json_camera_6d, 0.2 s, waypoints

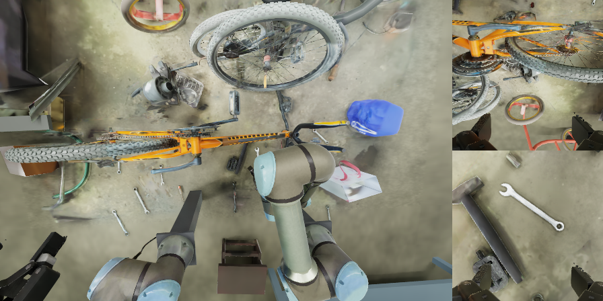R 185 149 1045, -3 -13 99, 64 76 12, 88. L -301 134 246, -9 -59 80, -99 10 -3, 88. Camera 1243, 3 13 -99
{"right": {"position": [0.185, 0.149, 1.045], "rotation": [0.764, -0.642, -0.064, 0.645, 0.755, 0.118], "gripper": 0.088}, "left": {"position": [-0.301, 0.134, 0.246], "rotation": [0.061, 0.798, 0.600, -0.995, 0.100, -0.032], "gripper": 0.088}}

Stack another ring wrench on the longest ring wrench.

{"right": {"position": [0.211, 0.126, 1.017], "rotation": [0.834, -0.550, -0.050, 0.552, 0.825, 0.125], "gripper": 0.088}, "left": {"position": [-0.301, 0.134, 0.246], "rotation": [0.061, 0.798, 0.600, -0.995, 0.100, -0.032], "gripper": 0.088}}
